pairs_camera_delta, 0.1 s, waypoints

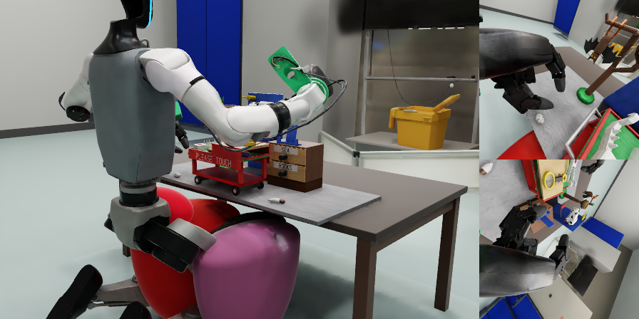R 115 -170 1116, -52 25 82, 35 -81 47, 60, tips -1 50 135, -3 119 128, -42 41 60. L -178 -33 1404, 57 81 15, -40 43 -81, 27, tips 4 -68 129, 1 -103 125, -42 -40 59. Camera 352, 0 -98 -20

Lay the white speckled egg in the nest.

R: position x=+0 y=+0 z=+0 rotation rx=-0.2 ry=+0.1 rz=+0.0 grip=+6 thumb thumb_x=+0 thumb_y=+1 thumb_z=+0 index index_x=+0 index_y=+0 index_z=+0 | L: position x=-10 y=+17 z=-3 rotation rx=+1.2 ry=+6.5 rz=+13.0 grip=+6 thumb thumb_x=+0 thumb_y=-1 thumb_z=+0 index index_x=+0 index_y=+1 index_z=+0
